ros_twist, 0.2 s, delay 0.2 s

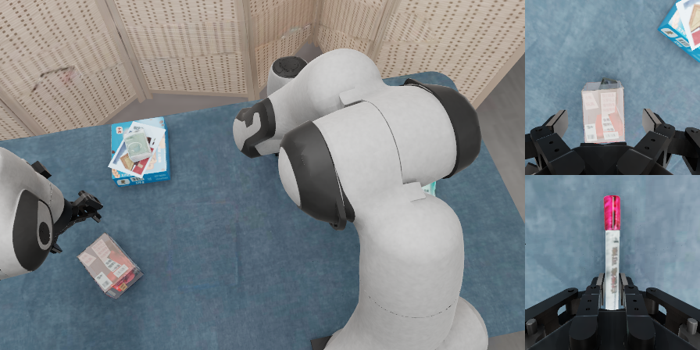R 526 -209 20, -2 0 -100, 4 100 0, 16. L 341 265 179, 3 -2 -100, 52 -86 4, 85. Camera 9 -48 999, 42 -9 -90, -20 -98 0

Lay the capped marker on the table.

right_twist: {linear: {x: 0.000, y: 0.000, z: 0.000}, angular: {x: 0.00, y: 0.00, z: 0.00}}
right_gripper: {position: 0.000}
left_twist: {linear: {x: 0.004, y: 0.001, z: 0.000}, angular: {x: -0.03, y: -0.01, z: 0.00}}
left_gripper: {position: 0.085}
